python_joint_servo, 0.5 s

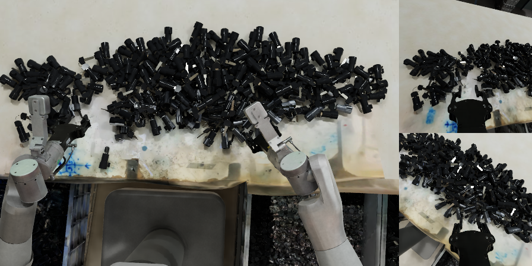R joints 2 59 -10 -114 38 63 23, 406 -295 75, 44 27 -86, 57 -82 3, 43. L joints -2 20 5 -125 -91 67 68, 430 189 91, 63 -17 -76, -3 -98 19, 42. Camera 299 -151 1292, 8 1 -100, 2 -100 -1
right.servo_j([0.030, 1.027, -0.169, -1.993, 0.667, 1.091, 0.396])
right.gripper.move(0.043)
left.servo_j([-0.027, 0.357, 0.093, -2.175, -1.589, 1.172, 1.186])
left.gripper.move(0.042)

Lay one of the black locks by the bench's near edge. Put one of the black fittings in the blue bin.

right.servo_j([0.242, 1.100, -0.412, -1.957, 0.690, 1.122, 0.444])
right.gripper.move(0.042)
left.servo_j([-0.115, 0.616, 0.259, -2.210, -1.954, 0.918, 1.391])
